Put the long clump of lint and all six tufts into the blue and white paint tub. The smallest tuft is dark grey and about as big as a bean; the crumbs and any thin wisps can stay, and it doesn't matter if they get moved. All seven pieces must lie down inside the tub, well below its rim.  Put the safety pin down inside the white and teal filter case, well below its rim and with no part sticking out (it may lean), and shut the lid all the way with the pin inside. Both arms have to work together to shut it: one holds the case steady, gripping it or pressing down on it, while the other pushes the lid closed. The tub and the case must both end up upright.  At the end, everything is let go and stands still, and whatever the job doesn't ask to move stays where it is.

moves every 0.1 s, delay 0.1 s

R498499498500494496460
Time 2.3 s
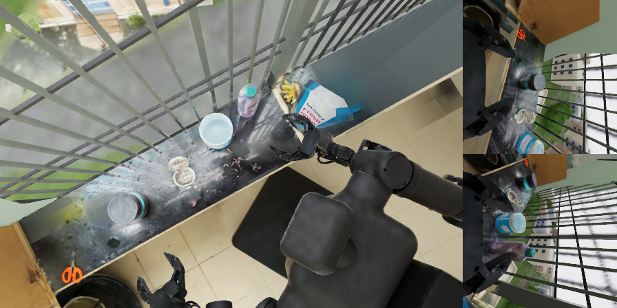C585 R531793297411525538539501592103e659743236 L435796190443558558573504568103e544787139

R496498496500488492460
R493495495502480487460e519487559
R492495494503475483460e516489574
R490494491504472482460
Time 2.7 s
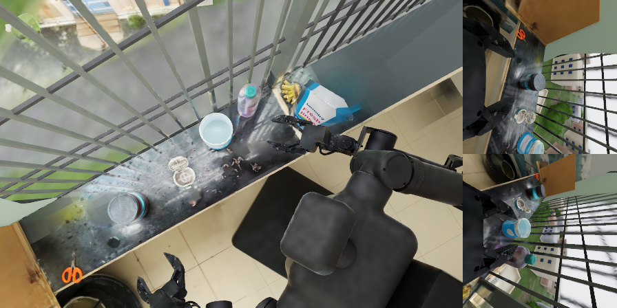C585 R530794295410539519520498598062e662741250 L435796190443558558573504568103e544787139

R489493494504473483468
R487492496504473484481
R486492498505473485492
R485493498505473485500e454491602
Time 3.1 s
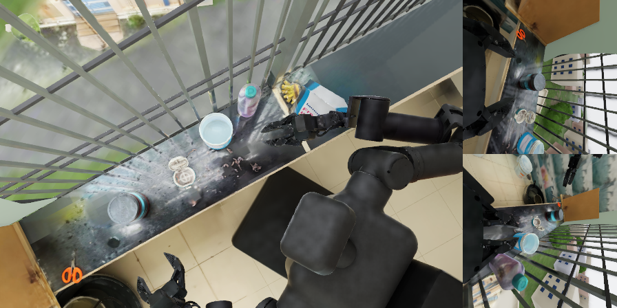C585 R527794289423562485480499598027e658742283 L435796190443558558573504568103e544787139

R485496499505474484500e442471601
R468506487507488482500
R451515475509503480500
R451528471511507476500e314345560
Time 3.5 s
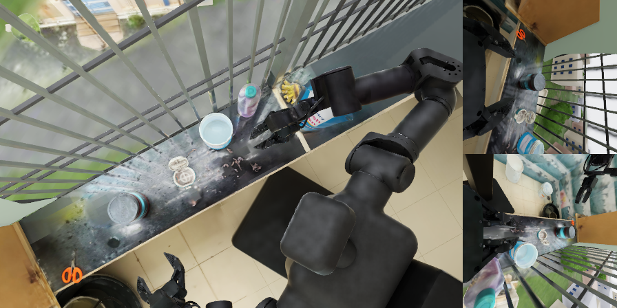C585 R518793283442575468454503589025e632729319 L435796190443558558573504568103e544787139

R464532487512510478500e343380527
R455542479513511477500e326415495
R454555472512510476500e331459470
R457563466511508476500e349496452
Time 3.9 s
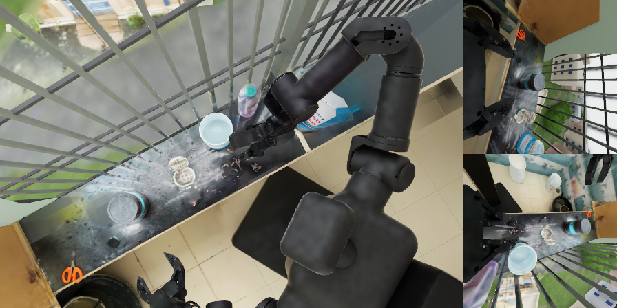C585 R503802277460590482467504594025e585696330 L435796190443558558573504568103e544787139

R476570474508505478500e390525453
R491572488506505481500
R501567498506506483500
R502560499506505485500
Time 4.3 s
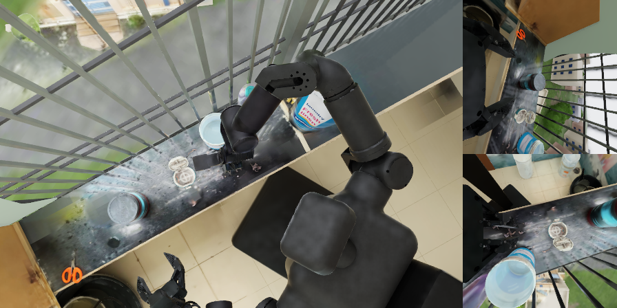C585 R494829269487599495478502597025e543702314 L435796190443558558573504568103e544787139

R502541500504504490500e481541484
R502526499502502494500e494533496
R502512497
R500504498
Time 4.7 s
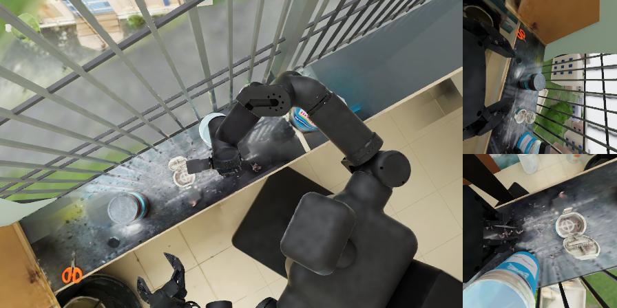C585 R495844270500600500483500598025e534715307 L435796190443558558573504568103e544787139

hold
hold
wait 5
R500503500
R499506499
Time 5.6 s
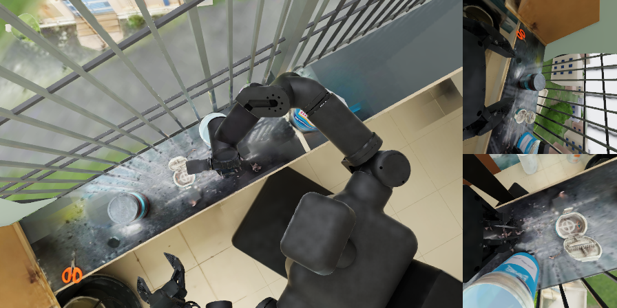C585 R495844269500600500483500598025e533716307 L435796190443558558573504568103e544787139

R499506499
R499506499e506515506
R499507500e507518508
R500507498
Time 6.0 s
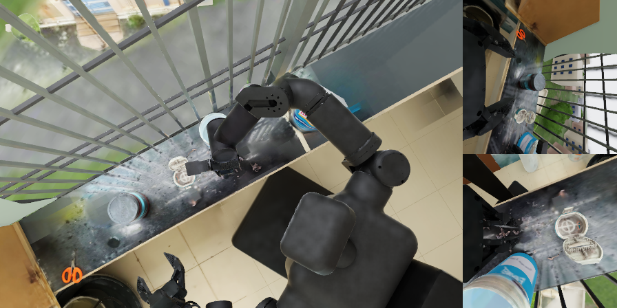C585 R494846269500600501482499598025e533720307 L435796190443558558573504568103e544787139

R499507499
R498507501
R499506499e504512503
R501505499e506512505
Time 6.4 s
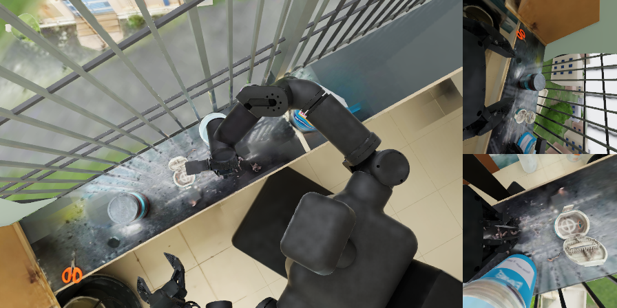C585 R494849269500600501482499598025e534723308 L435796190443558558573504568103e544787139

R501504499
R500504501
R500504501
R501504500e505509504
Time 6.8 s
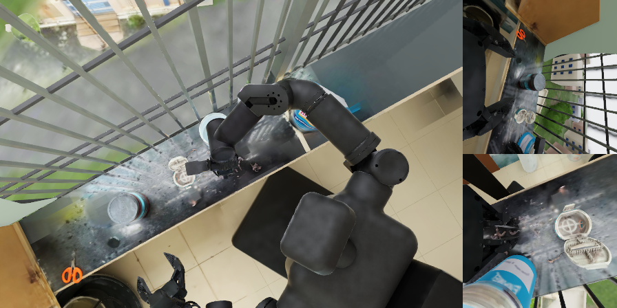C585 R494851269500600500482500598025e535727308 L435796190443558558573504568103e544787139

R501504500e506510504
R501504500
R500504500
R500500500
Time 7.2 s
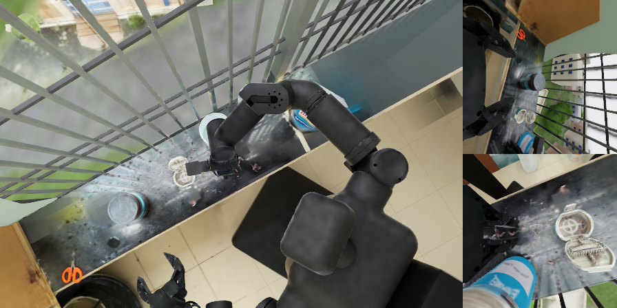C585 R494852269500600500482500598025e536729309 L435796190443558558573504568103e544787139

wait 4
R500499502
R500499502
R501499502
R501499501500500500475e505505504
R500500501500500500475e504505504
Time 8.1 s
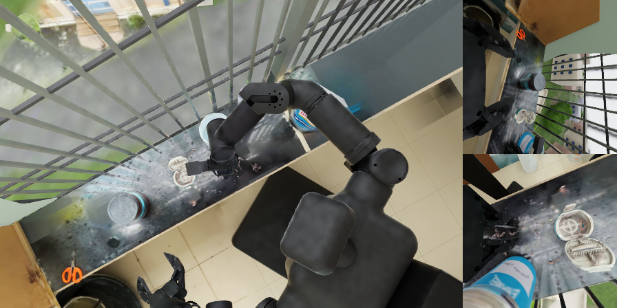C585 R494852269500600500482500598021e536730309 L435796190443558558573504568103e544787139

R500500499499501500483
R500500500500500500494
R500500501500500500494
R500500501500500500494
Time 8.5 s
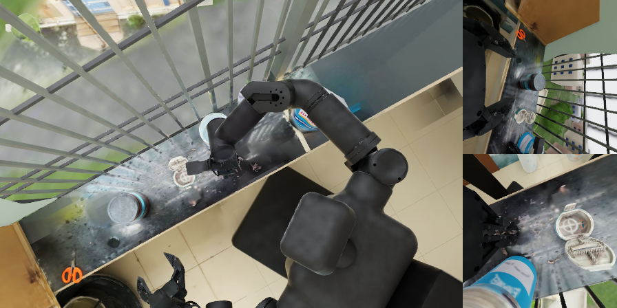C585 R494852269500600500482500598007e537730310 L435796190443558558573504568103e544787139

R500487501
R500474501
R496459504501489500494
R495452507501478500494
R492448508502473500494
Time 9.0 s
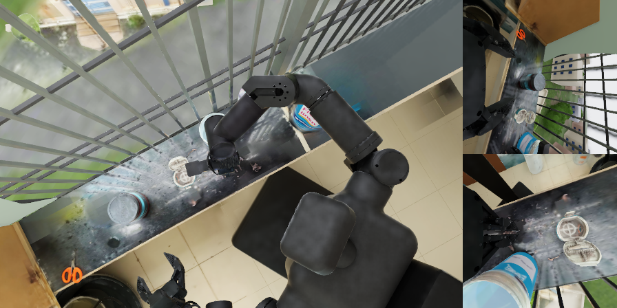C585 R495841270502600500472500596007e538723311 L435796190443558558573504568103e544787139

R493447508502472500494
R493449509502472500494e501468498
R493452512503472499494
R493464519502472499494
